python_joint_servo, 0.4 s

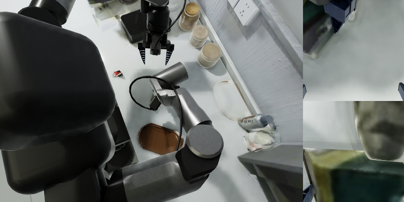R joints -93 -28 95 -95 104 -63 -27, 339 41 21, 12 7 -99, -53 85 -1, 85. L joints -67 72 -72 -87 -53 -70 6, 331 184 93, -25 -54 -81, -91 41 1, 97. Camera 174 -158 825, 9 23 -97, 93 -37 0
right.servo_j([-1.626, -0.484, 1.664, -1.657, 1.821, -1.093, -0.479])
right.gripper.move(0.085)
left.servo_j([-1.174, 1.249, -1.265, -1.525, -0.924, -1.220, 0.107])
left.gripper.move(0.097)

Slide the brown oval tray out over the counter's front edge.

right.servo_j([-1.626, -0.508, 1.680, -1.748, 1.837, -1.067, -0.647])
right.gripper.move(0.044)
left.gripper.move(0.098)
